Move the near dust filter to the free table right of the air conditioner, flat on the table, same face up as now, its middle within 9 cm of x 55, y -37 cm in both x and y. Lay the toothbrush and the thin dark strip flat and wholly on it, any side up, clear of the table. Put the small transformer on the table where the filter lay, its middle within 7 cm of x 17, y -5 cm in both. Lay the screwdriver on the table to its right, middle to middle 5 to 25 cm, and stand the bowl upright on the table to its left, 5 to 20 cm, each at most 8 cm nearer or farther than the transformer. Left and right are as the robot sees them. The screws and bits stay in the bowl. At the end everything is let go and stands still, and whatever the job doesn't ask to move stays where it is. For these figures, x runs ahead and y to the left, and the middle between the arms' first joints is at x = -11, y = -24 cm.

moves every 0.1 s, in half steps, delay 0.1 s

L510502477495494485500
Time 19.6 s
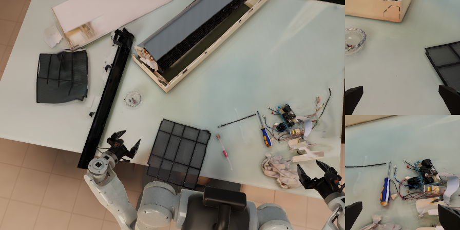C575 R640774267482559578597501522080e611763157 L448806302547557567584496445080e464786194

L519506453492490469500
L524510426487484454490e535472441
L529514409483480443490e542460428
L528522397480478440488
L532518398480478438493
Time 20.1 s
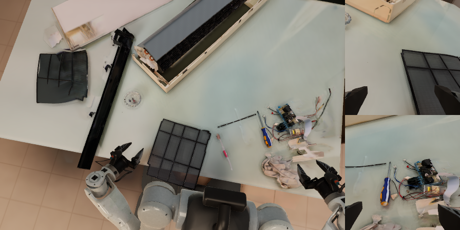C575 R640774267482559578597501522080e611763157 L456807285559542569580456459067e472781185

L531516400480478438490e550448440
L531516400481478439493e541438438
L532522396479478439490
L535518398480478438493
L537540405482480442492e502430454
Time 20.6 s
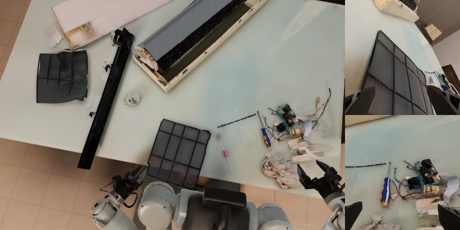C575 R640774267482559578597501522080e611763157 L464810260562517577547414482052e483770172

L542566409481484446495e482442466
L535580441486492467500
L526580470493498486500
L512542495e481510507
L504512501e486496498
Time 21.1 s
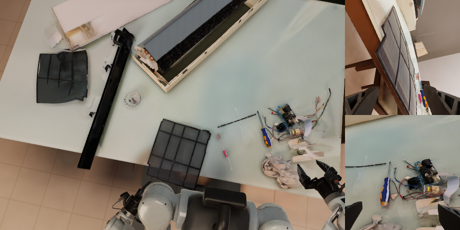C575 R640774267482559578597501522080e611763157 L471825248559508580524403492047e481763168

hold
hold
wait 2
L505504504496498486500
L511508509495498472500
L514510515496500462500e458516514
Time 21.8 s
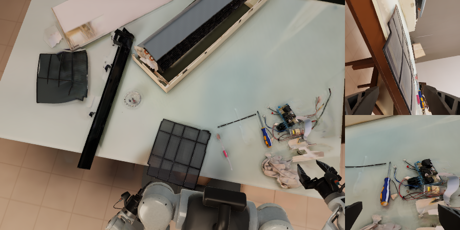C575 R640774267482559578597501522080e611763157 L472826249559502581511401495047e477765170

L514512517497500458500e440514517
L523514522495502466500
L532508530496500478500
L530498539499500489500
L528494540e486498501
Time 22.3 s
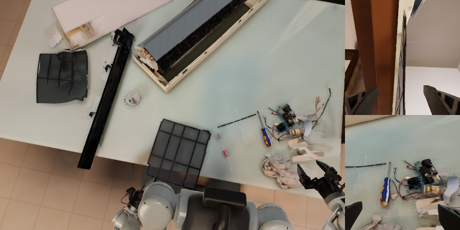C575 R640774267482559578597501522080e611763157 L478828256557492582490401498047e471768172

L517494526503500500460e479492500
L513498503500502500460
L503500500500500500468
L502496501501500498488
L500500500
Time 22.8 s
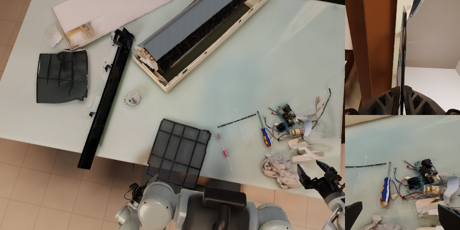C575 R640774267482559578597501522080e611763157 L479828258558492581490401497003e470767172

hold
hold
L502470501
L502442501
L498426499
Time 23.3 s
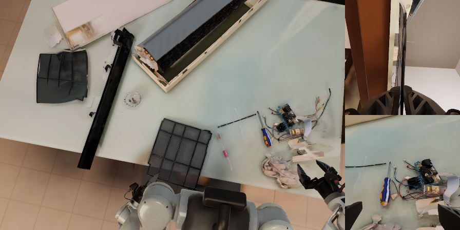C575 R640774267482559578597501522080e611763157 L480821258558492581489401497003e470764170

L497426497e489438470
L498456499e482456481
L504486495
hold
hold
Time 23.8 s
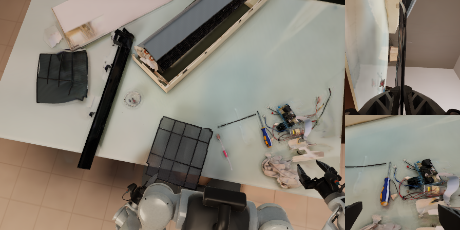C575 R640774267482559578597501522080e611763157 L480813258558492581489401497003e470758167

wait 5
L515490529500504500498
L531480556500508500498
L550464589503510500498
L562458606503512500498e493538520
L566454616503512500498e482550532
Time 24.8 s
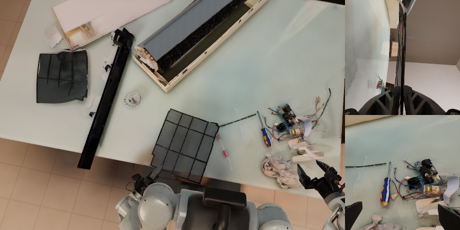C575 R640774267482559578597501522080e611763157 L490808277564494577490401500003e470765171

L573460614502514501498
L574464617502514501498
L573468621500512500498e484582573
L571476622499510502498e467576587
L575486618496512505498
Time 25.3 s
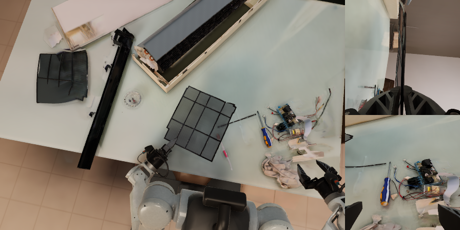C575 R640774267482559578597501522080e611763157 L508803307571499570493400506003e467782189

L575490621496512505498
L573492624495510503498e472562630
L571492625495510503498e472550640
L574496619495512506498
L574492622495510503498
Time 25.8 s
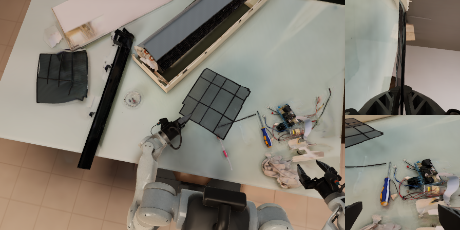C575 R640774267482559578597501522080e611763157 L526803338577507563498401514003e465794220

L573490624495510503498
L571492625493510505498
L571492625493510505498
L566498613493508505498
L562506599492506503498
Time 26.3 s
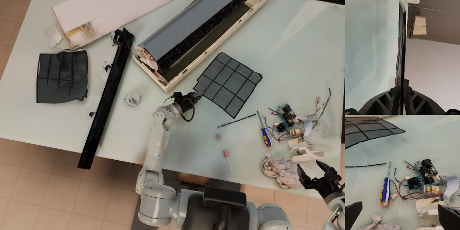C575 R640774267482559578597501522080e611763157 L543804367581515556504402521003e472795252

L547526567491504511509
L533538544491502516500e516474558
L513552516491504526514e498482536
L497560497491506537500
L491562492493506539500
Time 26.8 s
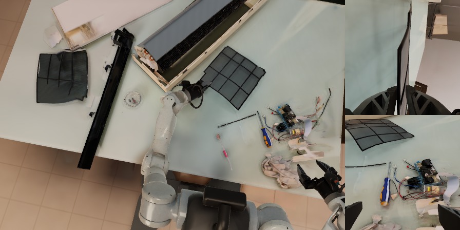C575 R640774267482559578597501522080e611763157 L548817373577538551527408529016e477790266

L495556490493506536494
L497544495494504529495
L497534495496504523500
L486528488497504516504
L476518482496502510500
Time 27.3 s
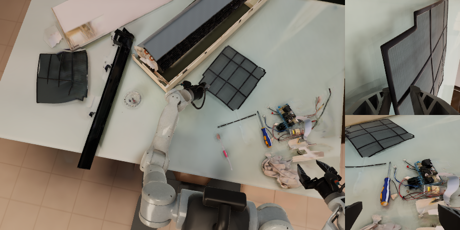C575 R640774267482559578597501522080e611763157 L546825371569555546545417531019e475789267

L469506481499500504505
L473496482
L482500490
L494500495
hold
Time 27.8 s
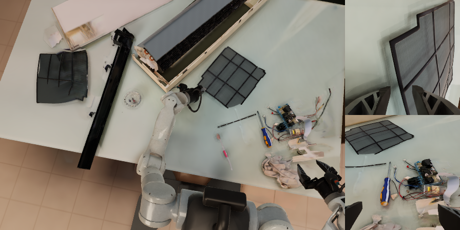C575 R640774267482559578597501522080e611763157 L542825368569556546546417531023e472790265

hold
hold
hold
L484474491
L468448482
L429436478496498507500
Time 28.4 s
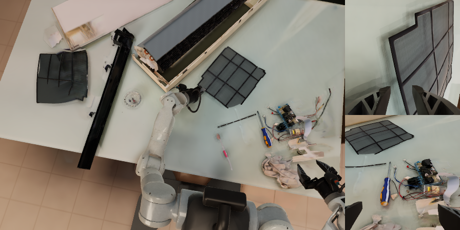C575 R640774267482559578597501522080e611763157 L538820366569556546546417532023e469790264

L398440475491498513500
L377454481490496518500
L368472484487494521500
L365486481486494522500
L364492483486494522500
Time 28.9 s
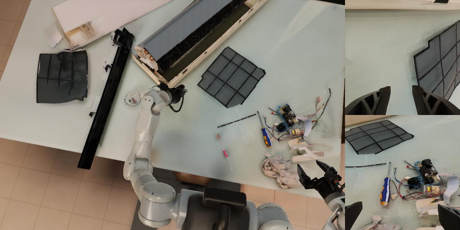C575 R640774267482559578597501522080e611763157 L504811359555574539559432544023e452783261

L365496481484494521500
L364496480484494521500e415442495
L363496482484494521505e412430492
L358500480485494524505
L362500479485494524500
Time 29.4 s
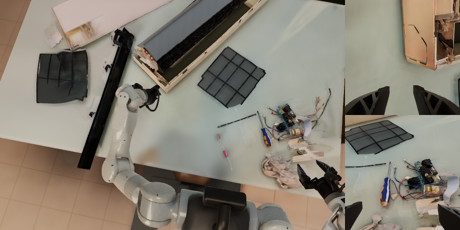C575 R640774267482559578597501522080e611763157 L469811353538588529568452555028e435770260

L364496480484494521500e446432495
L364494483484494521500e448426500
L361498480483494522500
L388498483486496517500
L411496489491496513500
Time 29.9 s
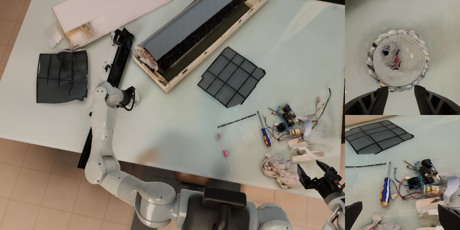C575 R640774267482559578597501522080e611763157 L437810348521596518573472563028e426758260

L456498496496496507500e486470501
L487500500e489476498
hold
hold
hold
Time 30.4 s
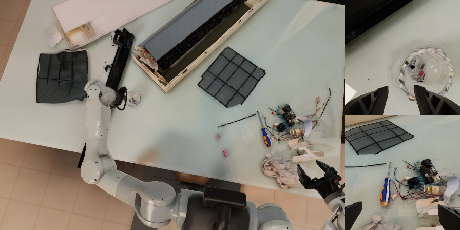C575 R640774267482559578597501522080e611763157 L433810348519597517572475564028e425755261

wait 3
L505524504
L508548507
L513564503
L513564503e506502508
L510554504e501494508
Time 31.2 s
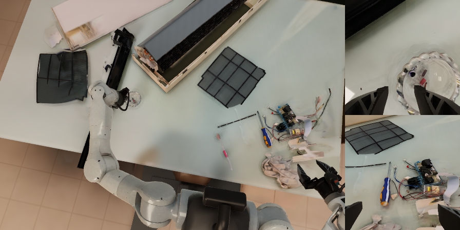C575 R640774267482559578597501522080e611763157 L436821350520596518572473564028e426757262

L500540500
L502520501498500499472
L503508500498500499472
L500502500500500500486
L500502500500500500495
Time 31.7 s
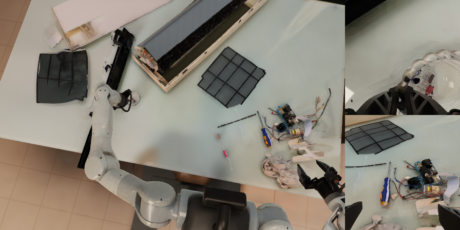C575 R640774267482559578597501522080e611763157 L436825350519597517572474564005e427757262

L500502500500500500495
L500502500500500500495
L500482500
L500464500
L499452504
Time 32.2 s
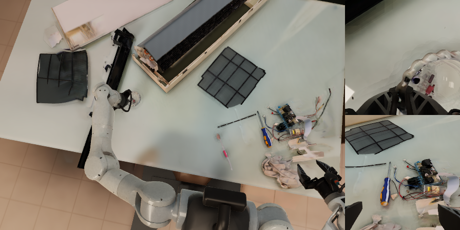C575 R640774267482559578597501522080e611763157 L436822349519597516572475565005e426756262

L499452504e484464500
L500470503e489470501
L496488502
hold
hold
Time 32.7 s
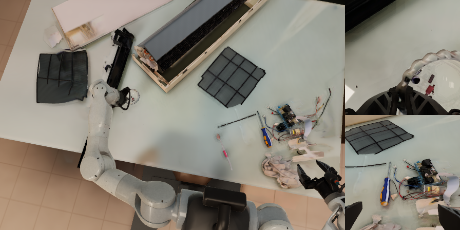C575 R640774267482559578597501522080e611763157 L436817350519597517572474565005e423750260

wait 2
L510494477
L521488452
L526490422
L533494404
L531504394496504505495
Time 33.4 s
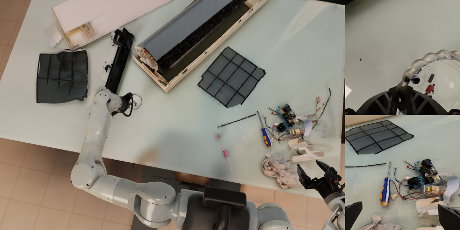C575 R640774267482559578597501522080e611763157 L443813335520596519571472565005e417736251

L531512394496504505495
L529518396495502503495
L528520397495502503495
L528526403
L529534406
